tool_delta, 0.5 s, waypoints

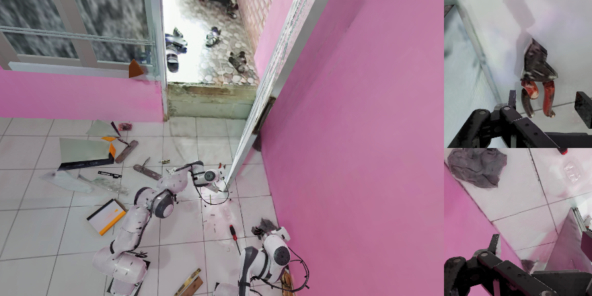R 433 1169 248, 12 88 47, -97 1 23, 87. L 220 1496 723, 27 85 44, -90 6 43, 68. Camera 1565, 14 83 54, 99 -17 0

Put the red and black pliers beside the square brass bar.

L497501561500499501500
